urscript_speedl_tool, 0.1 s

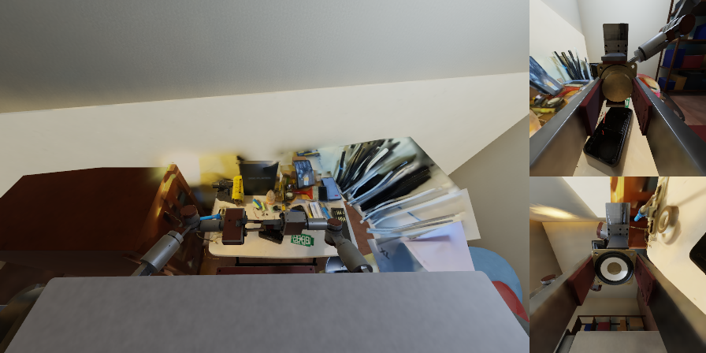R 5 751 311, -100 0 -1, 0 100 0, 41. L -20 754 309, 100 0 0, 0 0 -100, 27. Base. Camera 890, 0 79 61, 100 0 0

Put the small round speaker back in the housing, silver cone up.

speedl(in_tool([0.000, 0.000, 0.000, 0.00, 0.00, 0.00]), a=5) # right
rq_move(152) # right
speedl(in_tool([0.023, 0.001, 0.007, -0.01, 0.04, 0.02]), a=5) # left
rq_move(179) # left
set_base([0.000, 0.000, 0.00])
